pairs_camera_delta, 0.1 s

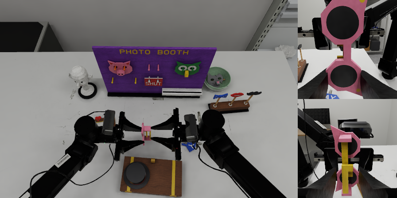R 15 111 669, -100 -1 3, 2 -87 50, 31. L -22 125 696, 100 3 -4, -4 87 -50, 38. Camera 908, -1 -49 -87

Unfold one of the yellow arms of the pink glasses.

R: position x=-3 y=-2 z=-2 rotation rx=+0.4 ry=-0.2 rz=+0.6 grip=-5 | L: position x=+0 y=+0 z=+0 grip=-38
